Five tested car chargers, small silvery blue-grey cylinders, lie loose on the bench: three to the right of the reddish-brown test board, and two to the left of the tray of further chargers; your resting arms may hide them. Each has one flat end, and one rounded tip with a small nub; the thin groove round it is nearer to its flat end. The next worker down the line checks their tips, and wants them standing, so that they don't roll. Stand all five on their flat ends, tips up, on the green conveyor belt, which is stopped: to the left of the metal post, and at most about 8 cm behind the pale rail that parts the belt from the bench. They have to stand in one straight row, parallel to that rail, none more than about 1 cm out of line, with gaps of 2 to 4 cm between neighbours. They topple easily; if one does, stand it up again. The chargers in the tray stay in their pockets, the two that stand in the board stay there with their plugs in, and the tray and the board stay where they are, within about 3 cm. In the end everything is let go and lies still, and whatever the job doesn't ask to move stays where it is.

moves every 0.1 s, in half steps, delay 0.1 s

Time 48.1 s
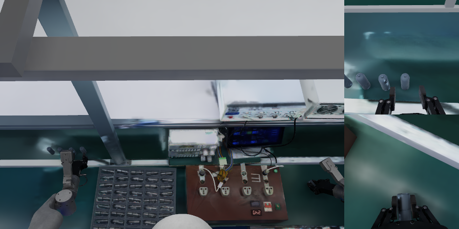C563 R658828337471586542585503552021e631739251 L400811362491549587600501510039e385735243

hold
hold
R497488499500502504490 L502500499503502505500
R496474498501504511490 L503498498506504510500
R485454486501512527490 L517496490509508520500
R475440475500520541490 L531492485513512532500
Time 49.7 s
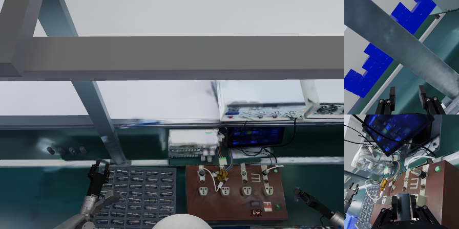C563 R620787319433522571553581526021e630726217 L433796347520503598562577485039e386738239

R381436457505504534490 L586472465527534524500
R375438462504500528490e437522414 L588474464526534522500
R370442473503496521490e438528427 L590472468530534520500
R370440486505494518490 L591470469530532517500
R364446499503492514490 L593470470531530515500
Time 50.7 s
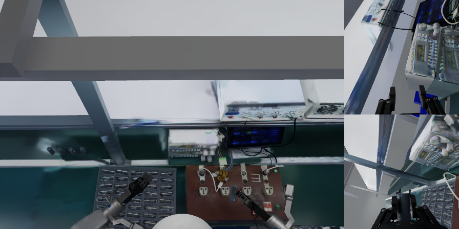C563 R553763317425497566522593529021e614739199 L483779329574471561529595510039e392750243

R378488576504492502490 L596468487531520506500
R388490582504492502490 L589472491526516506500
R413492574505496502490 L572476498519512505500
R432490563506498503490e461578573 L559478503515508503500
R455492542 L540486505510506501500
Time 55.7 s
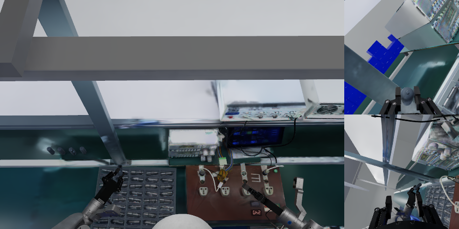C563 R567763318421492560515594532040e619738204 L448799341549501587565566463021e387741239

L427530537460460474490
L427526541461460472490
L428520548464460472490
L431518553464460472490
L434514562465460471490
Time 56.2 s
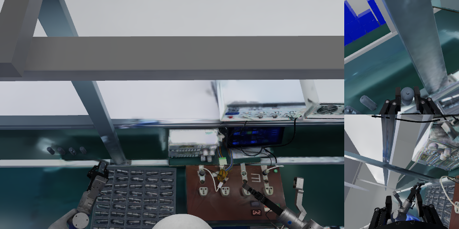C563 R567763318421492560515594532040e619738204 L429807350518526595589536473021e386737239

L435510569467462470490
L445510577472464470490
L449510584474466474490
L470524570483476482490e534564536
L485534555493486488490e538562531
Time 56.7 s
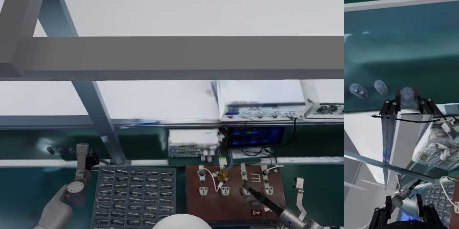C563 R567763318421492560515594532040e619738204 L412814369496555583600505502021e389744246

L497550523496492493490
L496544509
L500534500
L502522499
L501508502
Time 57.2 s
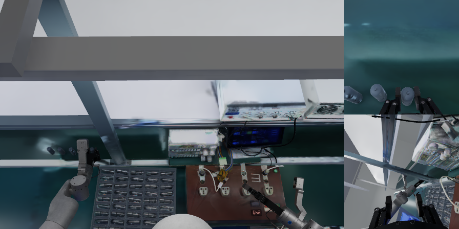C563 R567763318421492560515594532040e619738204 L411824373494557582600501507021e395754250

hold
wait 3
L500502500
L500504500
L500506500
L500506500
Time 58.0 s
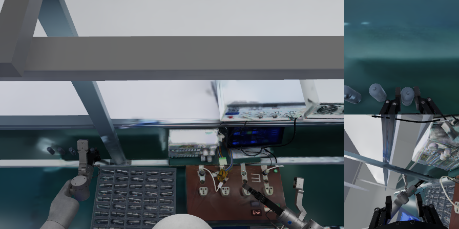C563 R567763318421492560515594532040e619738204 L411825374494557582600501507021e395754250

L500504500
L500504500
L500504500
L500506500
L499508498
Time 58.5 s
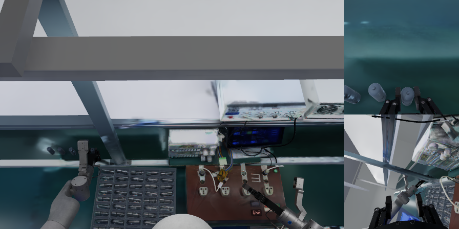C563 R567763318421492560515594532040e619738204 L411826374494557582600501507021e396755250

L500500500
hold
hold
hold
hold
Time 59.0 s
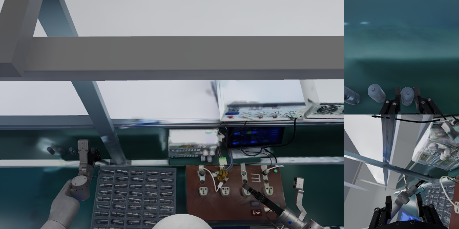C563 R567763318421492560515594532040e619738204 L411826374494557582600501506021e396755250

L498500501502500499519
L498500501502500499519
L499502498500500500515
hold
L500492491
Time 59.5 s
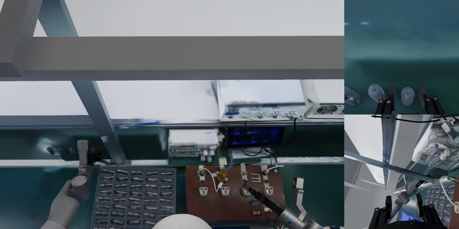C563 R567763318421492560515594532040e619738204 L411826374494557582600500506039e396754250

L502484483
L502466467
L503452452
L465460446497502499500
L431476443491504496500
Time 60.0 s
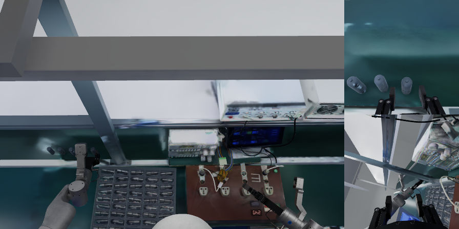C563 R567763318421492560515594532040e619738204 L411819366495557582600500506039e391747245

L410484443488502500500
L413486444488502502500
L430488450488502502500
L442486459490500503500
L466488473494502501500e494454497
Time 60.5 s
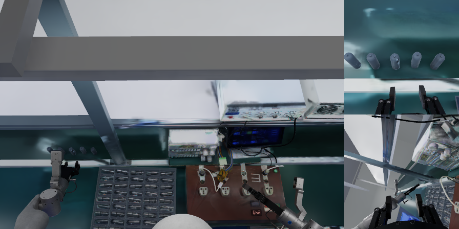C563 R567763318421492560515594532040e619738204 L391814352497565576600499505039e383726239

L481492483496502500500
L492498491
hold
hold
hold
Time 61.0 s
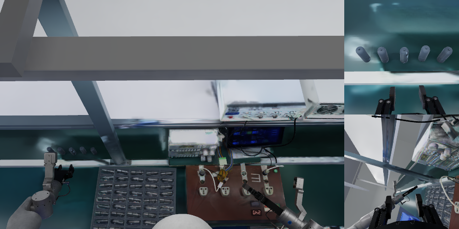C563 R567763318421492560515594532040e619738204 L387813349497568574600500505039e382719239

hold
hold
hold
hold
hold
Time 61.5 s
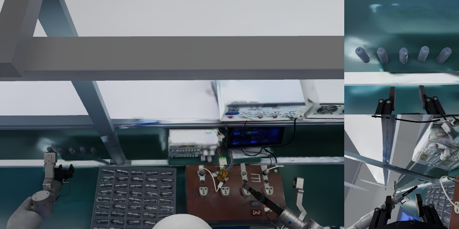C563 R567763318421492560515594532040e619738204 L388813349497567574600499504039e382719239

hold
hold
hold
hold
hold
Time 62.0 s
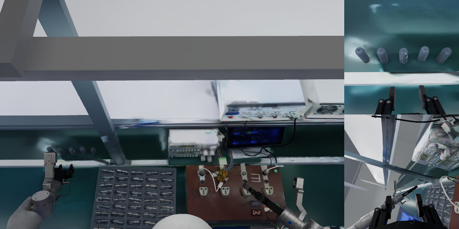C563 R567763318421492560515594532040e619738204 L388813349497567574600499504039e382719239

done
